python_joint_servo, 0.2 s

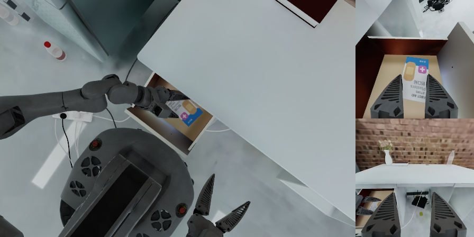R joints -127 4 9 -163 6 -17 6, 343 -269 40, 94 -2 -35, -2 -100 0, 119. L joints 34 44 47 -103 13 20 -39, 500 18 -225, 36 -55 -76, -91 -2 -41, 83. Camera 342 -71 890, 10 7 -99, 60 -80 0
right.servo_j([-2.219, 0.074, 0.161, -2.850, 0.110, -0.289, 0.100])
right.gripper.move(0.119)
left.servo_j([0.601, 0.761, 0.819, -1.799, 0.221, 0.346, -0.681])
left.gripper.move(0.083)

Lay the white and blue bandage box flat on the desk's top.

left.servo_j([0.673, 0.857, 0.746, -2.060, 0.169, 0.531, -0.743])
left.gripper.move(0.079)
